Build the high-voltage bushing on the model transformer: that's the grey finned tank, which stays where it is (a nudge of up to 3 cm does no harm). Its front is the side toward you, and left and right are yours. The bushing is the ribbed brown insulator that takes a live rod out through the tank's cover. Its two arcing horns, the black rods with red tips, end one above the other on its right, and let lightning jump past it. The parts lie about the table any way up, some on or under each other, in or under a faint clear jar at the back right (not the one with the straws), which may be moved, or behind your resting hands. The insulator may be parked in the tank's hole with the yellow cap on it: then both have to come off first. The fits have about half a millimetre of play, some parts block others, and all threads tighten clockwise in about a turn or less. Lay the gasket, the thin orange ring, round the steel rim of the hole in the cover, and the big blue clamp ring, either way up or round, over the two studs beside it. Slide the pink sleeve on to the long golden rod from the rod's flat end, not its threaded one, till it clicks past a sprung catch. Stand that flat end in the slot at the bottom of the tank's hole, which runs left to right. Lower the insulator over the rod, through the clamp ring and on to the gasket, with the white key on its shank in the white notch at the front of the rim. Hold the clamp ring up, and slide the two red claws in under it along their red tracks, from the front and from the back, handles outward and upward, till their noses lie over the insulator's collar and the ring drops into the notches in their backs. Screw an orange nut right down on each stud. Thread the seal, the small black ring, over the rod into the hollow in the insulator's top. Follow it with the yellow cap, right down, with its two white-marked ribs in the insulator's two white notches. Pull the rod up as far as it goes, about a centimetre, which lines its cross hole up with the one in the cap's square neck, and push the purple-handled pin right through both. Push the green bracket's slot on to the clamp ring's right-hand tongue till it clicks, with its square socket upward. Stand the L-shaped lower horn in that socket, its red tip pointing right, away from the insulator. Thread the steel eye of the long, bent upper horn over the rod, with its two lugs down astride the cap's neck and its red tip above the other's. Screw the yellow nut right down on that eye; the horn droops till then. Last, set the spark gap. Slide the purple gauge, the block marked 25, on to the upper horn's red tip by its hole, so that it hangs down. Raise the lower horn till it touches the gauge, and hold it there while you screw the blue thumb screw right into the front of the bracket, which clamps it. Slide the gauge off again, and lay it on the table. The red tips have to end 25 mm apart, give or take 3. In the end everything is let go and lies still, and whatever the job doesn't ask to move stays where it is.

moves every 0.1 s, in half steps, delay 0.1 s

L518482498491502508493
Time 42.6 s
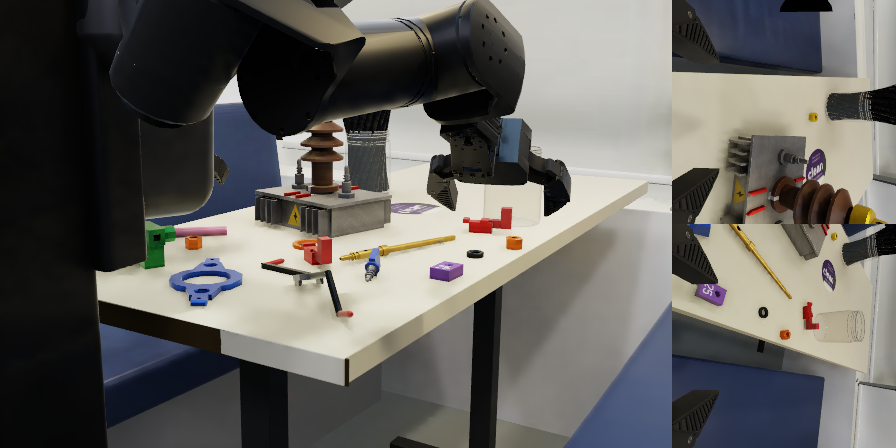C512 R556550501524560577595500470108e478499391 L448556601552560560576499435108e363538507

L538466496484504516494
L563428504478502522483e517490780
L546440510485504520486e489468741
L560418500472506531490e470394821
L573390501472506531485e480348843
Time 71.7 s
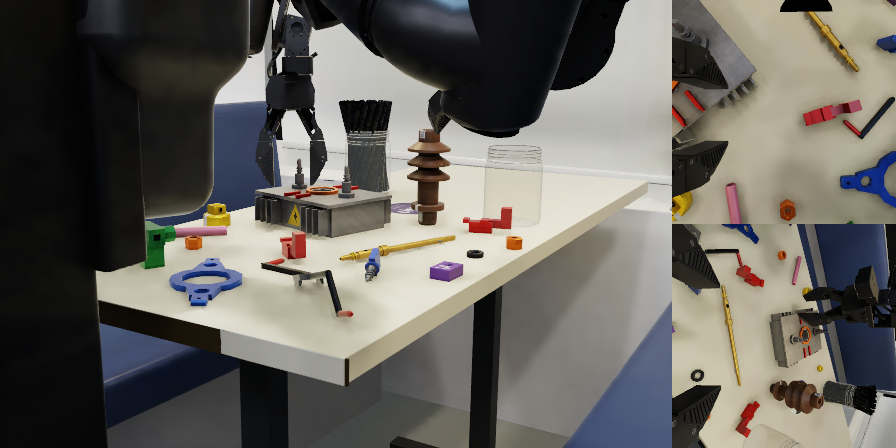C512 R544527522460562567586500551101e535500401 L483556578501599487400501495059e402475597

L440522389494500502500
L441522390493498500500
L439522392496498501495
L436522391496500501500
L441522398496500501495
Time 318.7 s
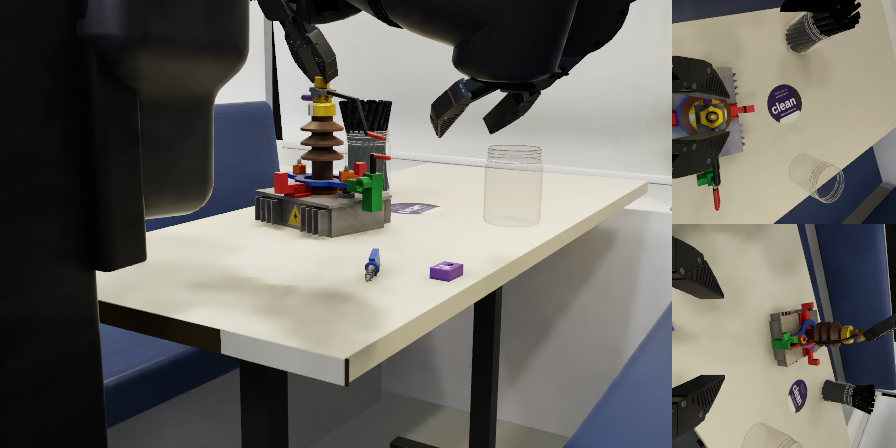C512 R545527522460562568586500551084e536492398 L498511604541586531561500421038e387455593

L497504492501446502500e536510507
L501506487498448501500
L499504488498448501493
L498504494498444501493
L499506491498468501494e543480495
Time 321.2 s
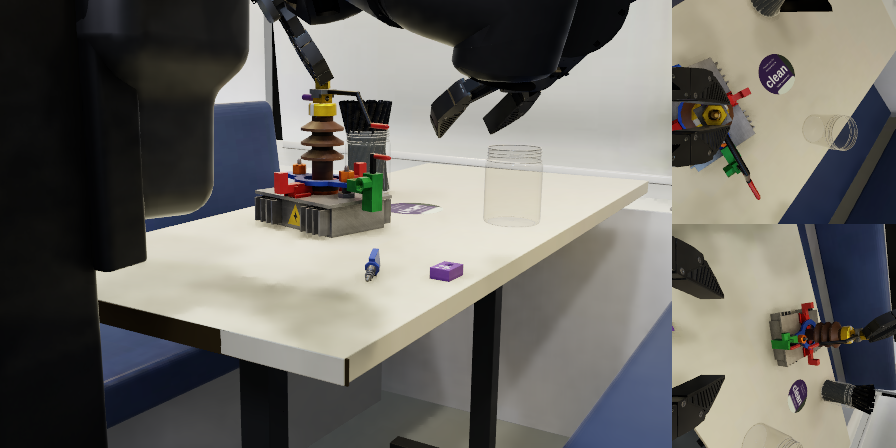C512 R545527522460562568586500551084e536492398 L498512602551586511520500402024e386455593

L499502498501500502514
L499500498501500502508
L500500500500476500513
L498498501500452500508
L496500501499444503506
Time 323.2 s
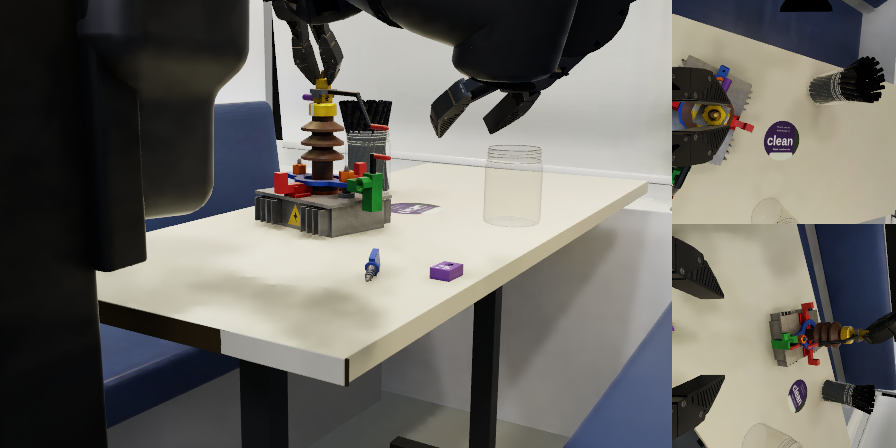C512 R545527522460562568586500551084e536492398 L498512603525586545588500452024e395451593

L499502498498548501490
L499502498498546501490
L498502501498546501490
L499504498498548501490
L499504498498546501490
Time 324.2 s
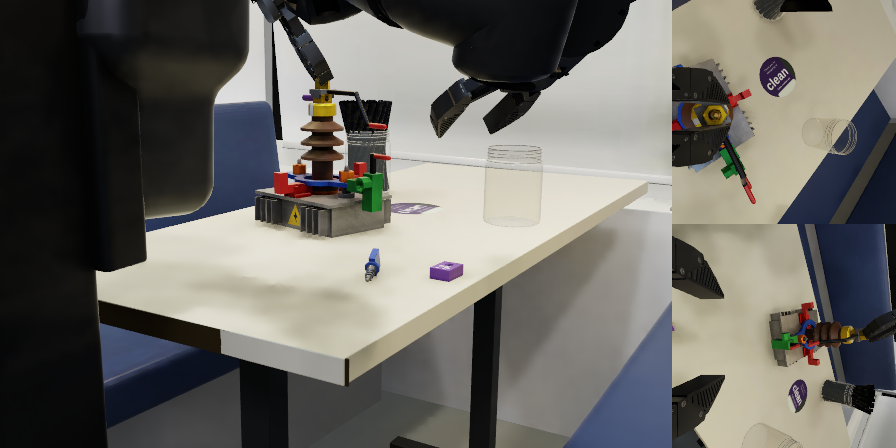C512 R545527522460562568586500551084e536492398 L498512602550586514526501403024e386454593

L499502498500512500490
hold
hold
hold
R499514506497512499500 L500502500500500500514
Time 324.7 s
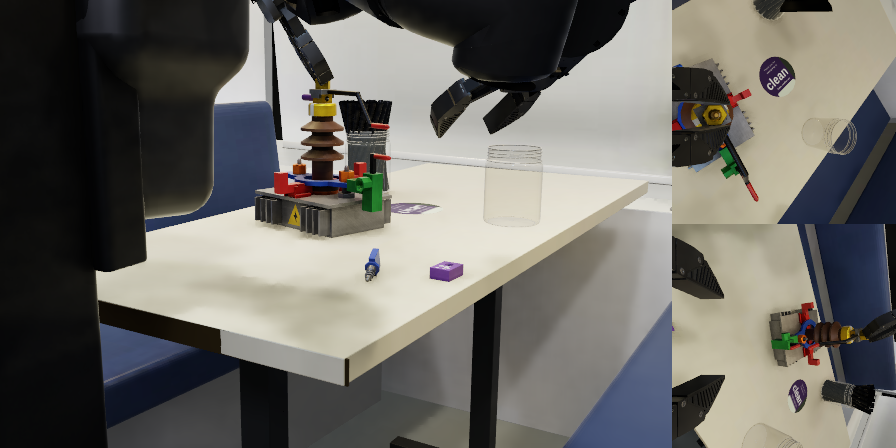C512 R545527522460562568586500551084e536492398 L498512602550585513523501403024e386454593

R499526513494526499500 L500500500500500500510
R492544517489544498500 L492488498500500500507
R492556520486556497500 L485472496
R484560516482556498500 L459464496502500496505
R485560513480556499500 L438466494503502493500
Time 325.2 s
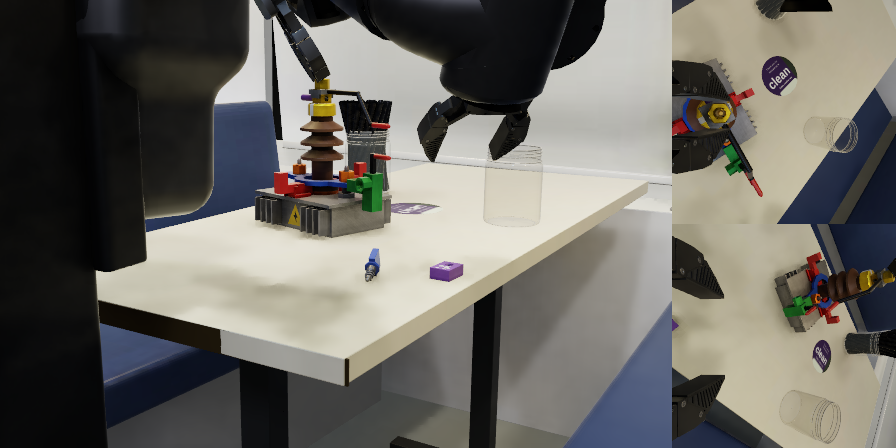C512 R546538526487569572599501516084e536496399 L495510602550586512523500403033e382455592

R486562504474556501494 L408496492501506487513
R486576493466562503494e598460567 L392520490503508483511
R485590471453566510493e617428581 L382538485503506483517
R484608448442570515500e629402602 L386538480502508482512
R486614425433566519500e623384615 L385540483500508483517
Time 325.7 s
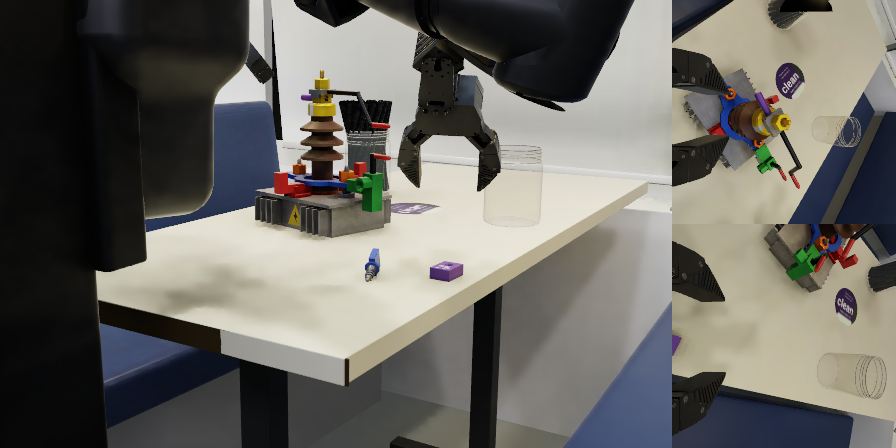C512 R543548529512579560597504475078e550494411 L471512600561578511518500402050e354466580

R486610411432556521500e609354634 L385540483500508483512
R498568436455532511500 L384540482502508482518
R497538463475514505500 L384542482500508483513
R498518482489506502500 L391540482499506484516e442504346
R501506494e503484512 L398538484499504484511e463484366
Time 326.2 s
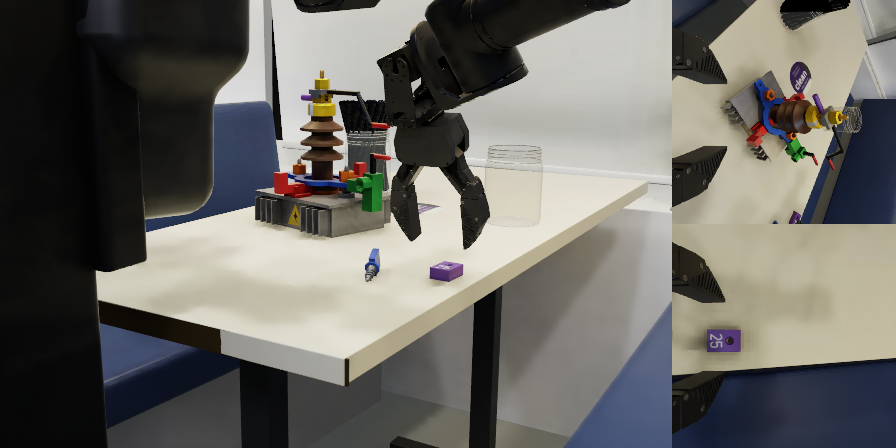C512 R540565515514597522582500443077e568471433 L441521598574567508510501400072e328480547

Re501488504 L420534491499502491510
L449524496498500494506
L479508497
L491504501
hold
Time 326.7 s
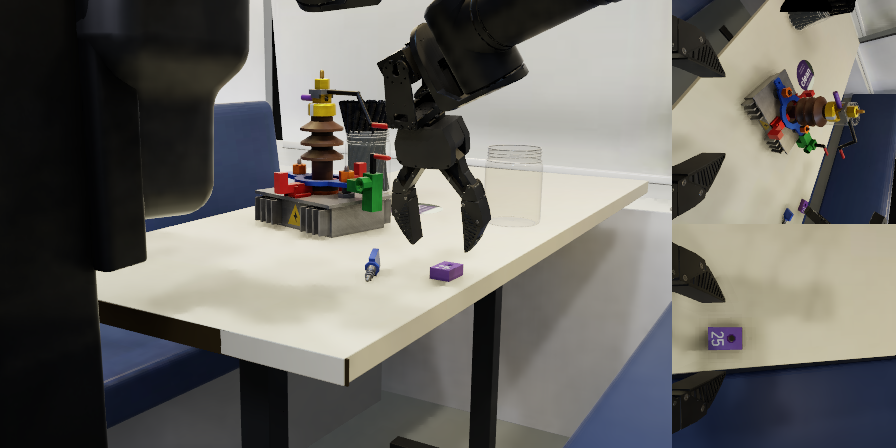C512 R540566515515597521582500442077e569469435 L427527596578562506507500400084e323479528

hold
R502506499500500500490
R503512501500500500490
R506524501500500500474
R510534501498500501479
R509538499497502499482
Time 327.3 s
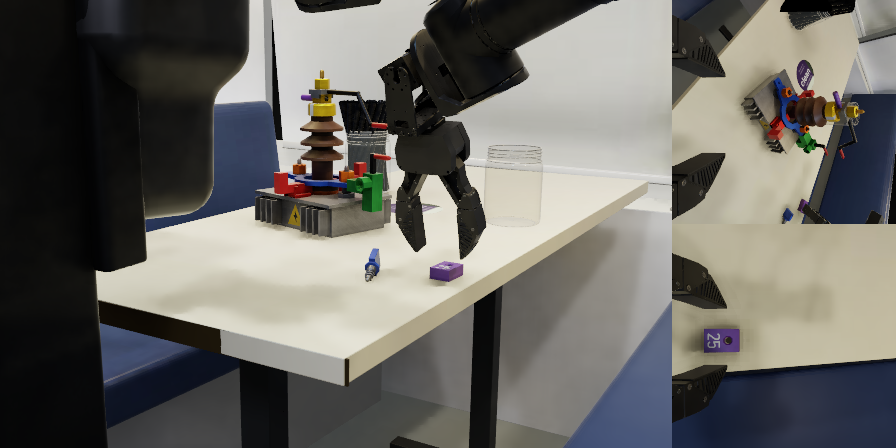C512 R540569516514597522582501443059e569468437 L427527596578562506507500400084e323479528

R511538502499502498491
R504524499497500499495
R505510497
R503502501500500500471
R503502501500500500472
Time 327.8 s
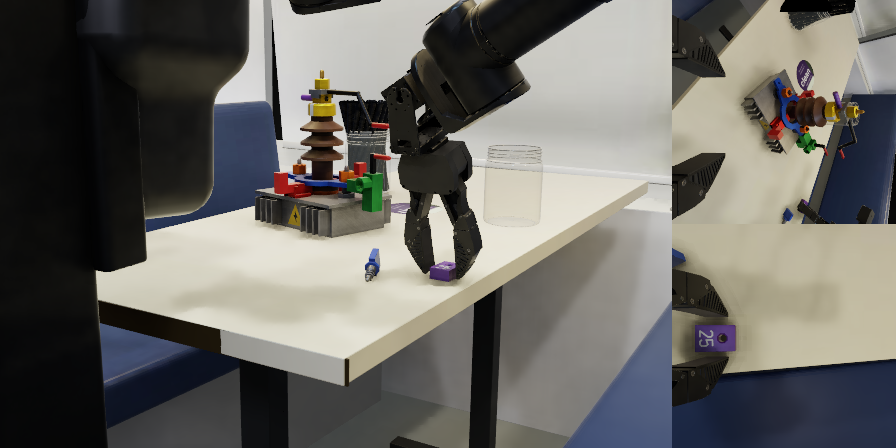C512 R541574516514597520582500442043e571465443 L427527596578562506507500400084e323479528

R504502499500500500478
R504502499500500500489
R504502499499500498489
R504502499499502498489
R504486499502500499490
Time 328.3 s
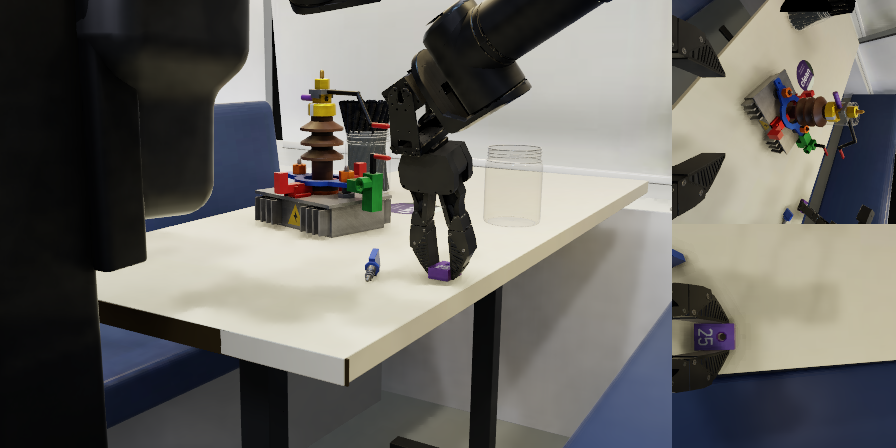C512 R541574516514597521582500443029e570466442 L427527596578562506507500400084e323479528

R503472501
R498456533521492503490
R498446562537484504490
R495446583549480508490
R501444598559478509490
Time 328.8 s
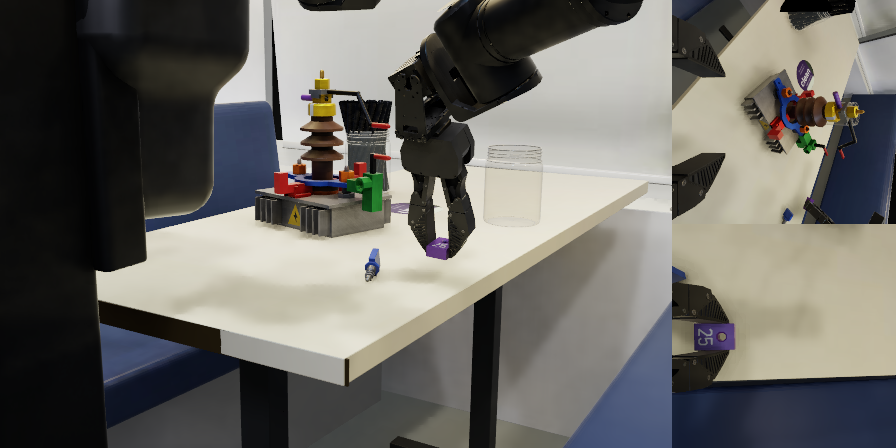C512 R540566523509592537587511453029e565477427 L427527596578562506507500400084e323479528

R506448595559478509490
R505452586556478508490e445558455
R504456574555476506490
R502460564554476505490
R500464550551474504490
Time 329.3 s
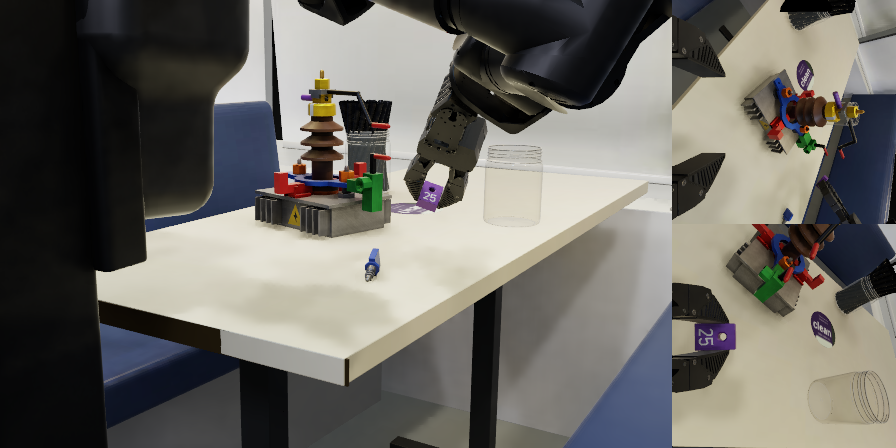C512 R538553545490564576593533485029e551497413 L427527596578562506507500400084e323479528

R496466541551472504490
R499468534552472501490
R497470528552472499490
R497470524552472499490
R497468521552472499490
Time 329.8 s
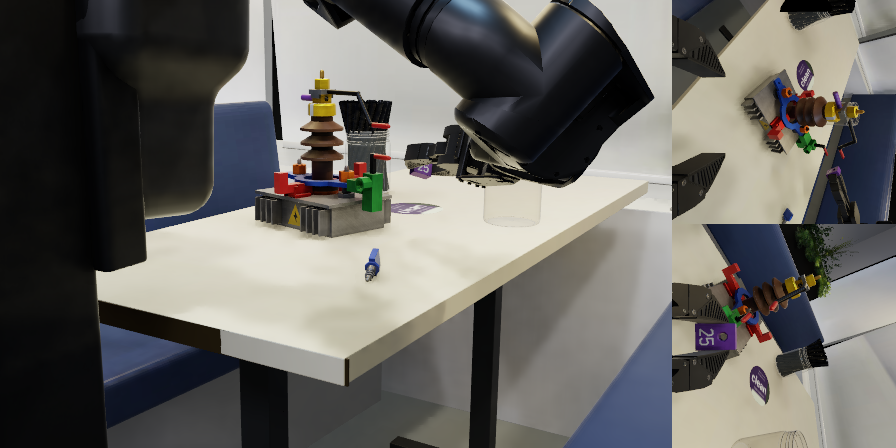C512 R535541557462517591590529532029e542510414 L427527596578562506507500400084e323479528

R499468520553472496490
R498464523554470495490
R491466533549474498490
R481468544545478499490e471572621
R476480543526488499490
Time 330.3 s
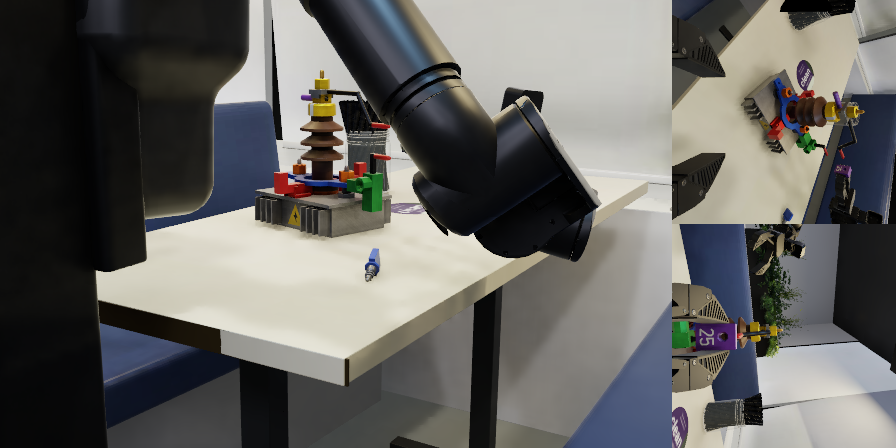C512 R532532560440482578578507562030e537528431 L427527596578562506507500400084e323479528

R479492543508498502490
R488498522
R496502508
R504502502
R504502502
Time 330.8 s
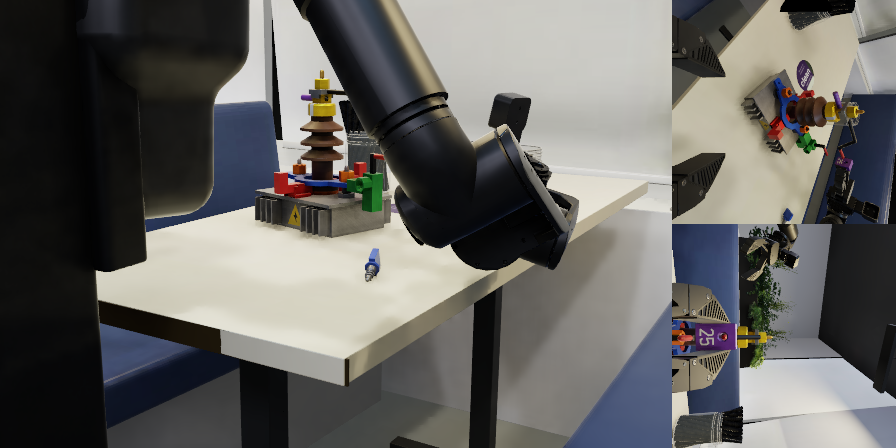C512 R528530567436473572575499566030e533534442 L427527596578562506507500400084e323479528

R501504502
R501504502
R503504501
R503502501
R503502501
R501502502
R501504502
R503504501
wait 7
R498502504
R494502509
R496502508
R494502506
R494502509
R493500507
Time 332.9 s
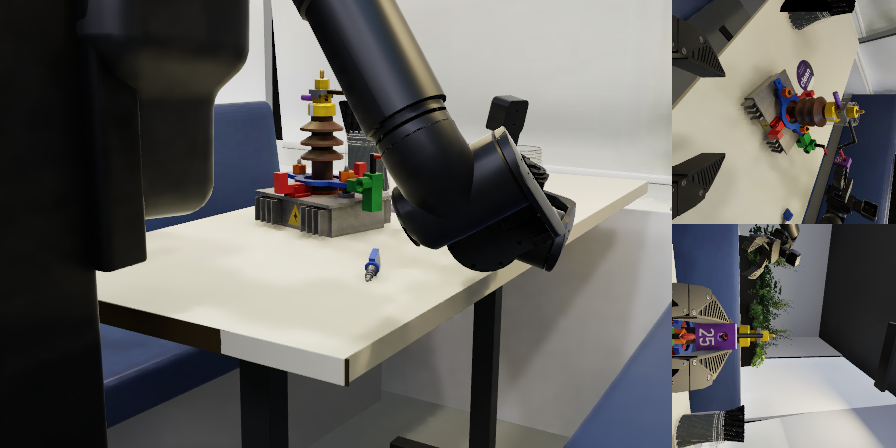C512 R527531568436474572575499566030e533535443 L427527596578562506507500400084e323479528

R493500507
R492500510
R494498509
R494498506
R493500507
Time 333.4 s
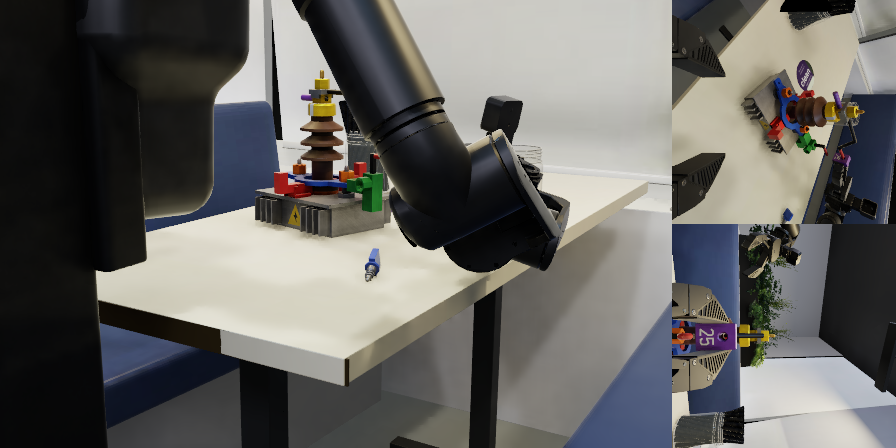C512 R525531570436474572575499566030e532535445 L427527596578562506507500400084e323479528

R493500507
R493498507
R492500510
R493500507
R493500507
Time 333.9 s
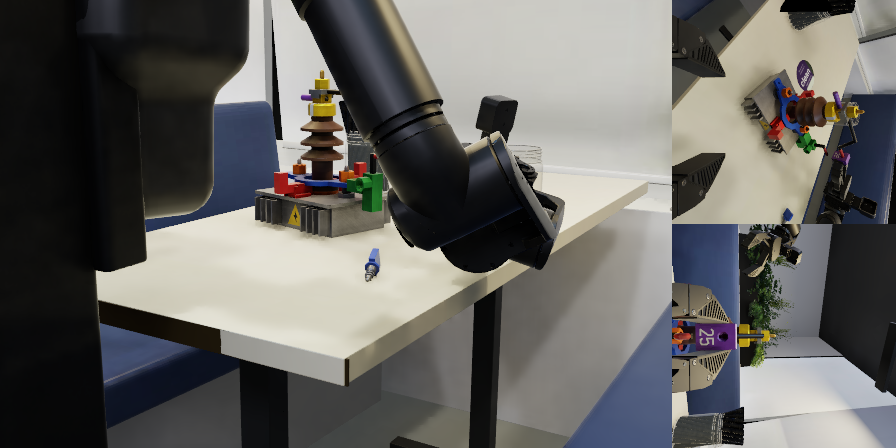C512 R524531572436473572575499566030e532536446 L427527596578562506507500400084e323479528

R492500510
R491500508
R493500507
R491500508
R493500507
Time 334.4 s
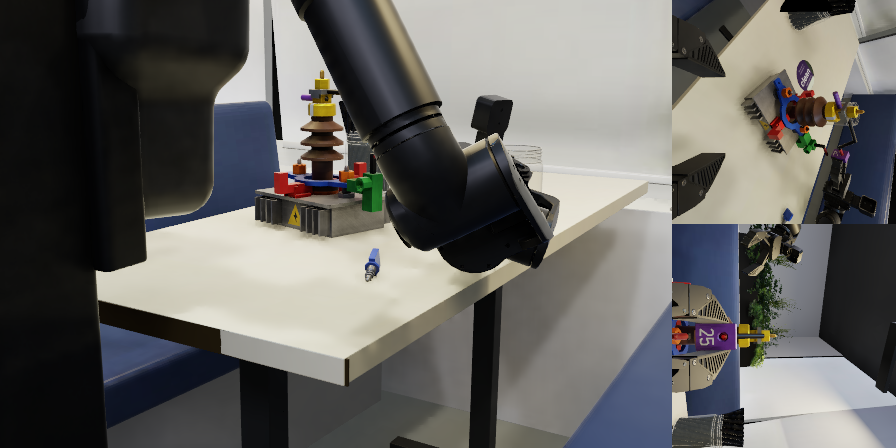C512 R523531573436473572575499566030e531536447 L427527596578562506507500400084e323479528

R495500503
hold
hold
hold
R498500501499500498514
R498500501499500498511
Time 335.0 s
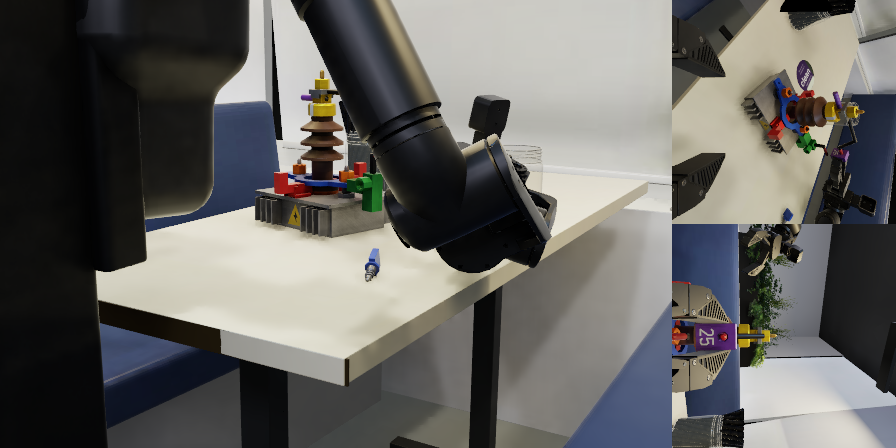C512 R522531574436474572575499566030e531536447 L427527596578562506507500400084e323479528

R500500500500500500508
hold
hold
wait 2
R508504490
R517508479
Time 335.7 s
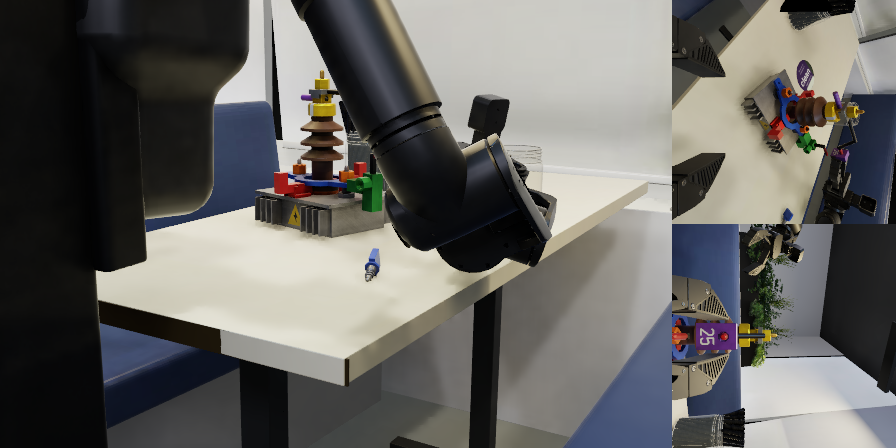C512 R522531574436474572575499566038e532536446 L427527596578562506507500400084e323479528

R529518468486510497500
R535524459475520495500
R517520464466530492500
R500520476457536490500
R485516474456534491505
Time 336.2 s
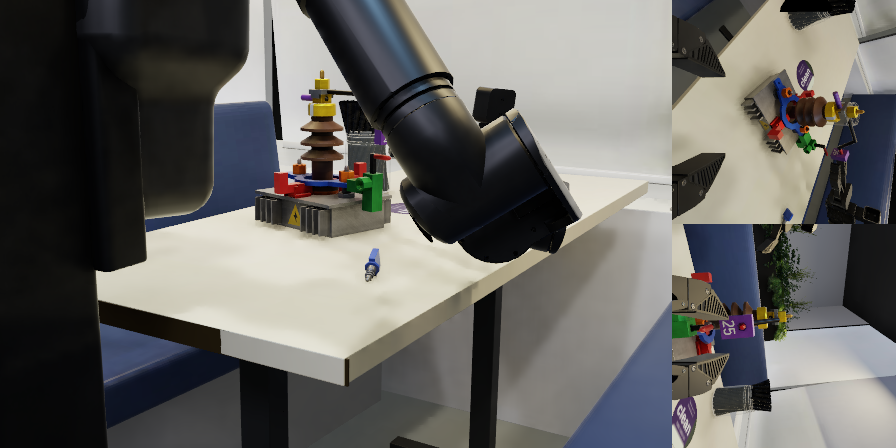C512 R529536568451491587586509550038e534529430 L427527596578562506507500400084e323479528

R484516472454534492505
R481518465453532491506
R478518457453528491500e510452457
R475528437451526492505e504462466
R474532421450524490500
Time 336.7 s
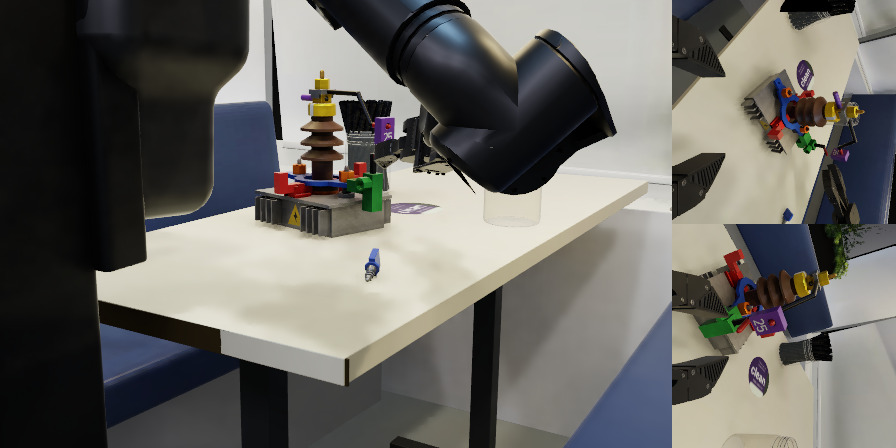C512 R528543560481534592598517514045e539514414 L427527596578562506507500400084e323479528

R468540406448520491500
R469542400447520492500
R471544399447520492505
R472540405448518491500
R473542410451516492505
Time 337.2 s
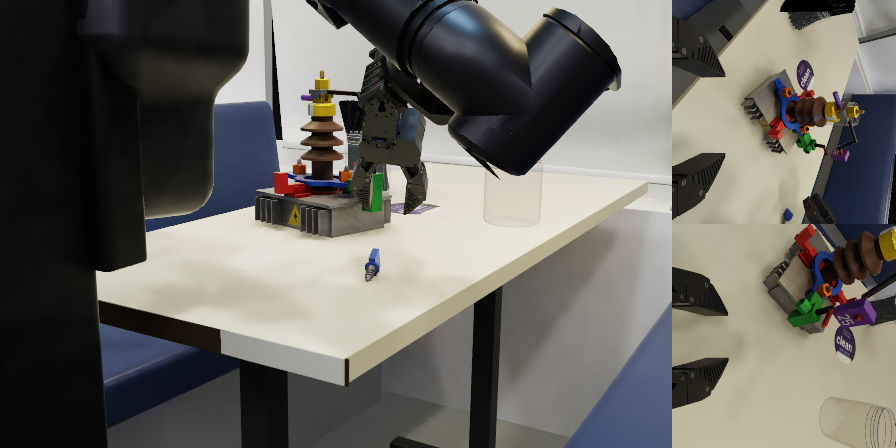C512 R521556534502575566598511484049e542511415 L427527596578562506507500400084e323479528

R472542412452514494500
R480532439466510496500
R487520466480506499500
R494510484492504498500
R498502497
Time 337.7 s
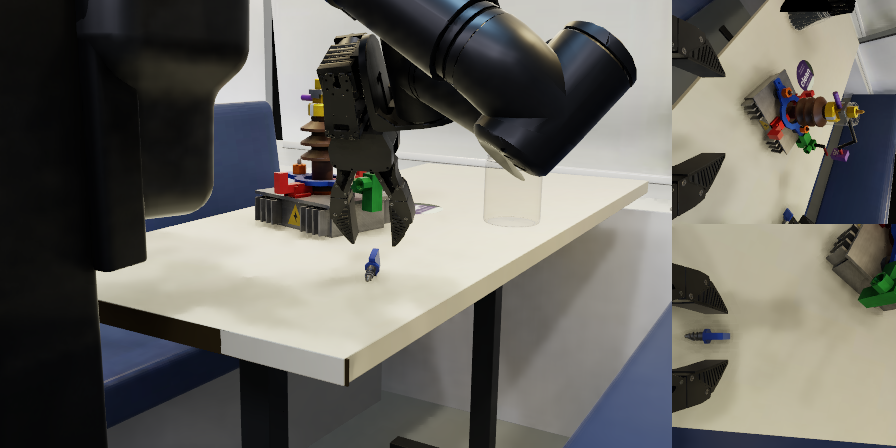C512 R517563518511591540596500472053e549513424 L427527596578562506507500400084e323479528

Re508492502
Re508492502
hold
hold
hold
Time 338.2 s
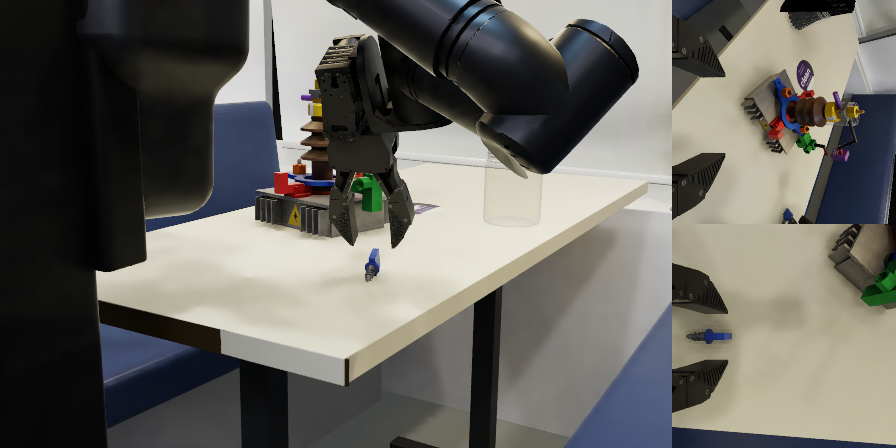C512 R517564518512591539596500471053e549512424 L427527596578562506507500400084e323479528

R499504503500500500494
R499510503500500500494
R502520506500502500477
R504528507498504501480e502500503
R503534508498504501482e504500507
R507536510500502500491
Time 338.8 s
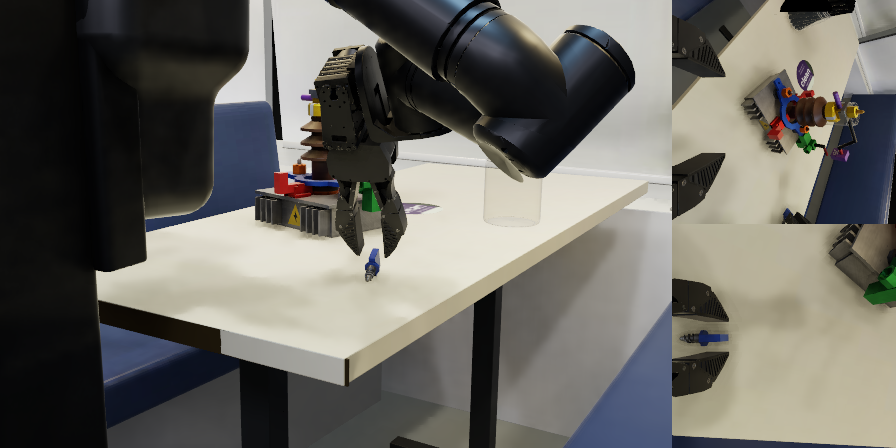C512 R517568519512591539595500470032e549513425 L427527596578562506507500400084e323479528

R502522506498500501495
R500510500
R501502502500502500473
R503502501500502500473
R502500499500500500482
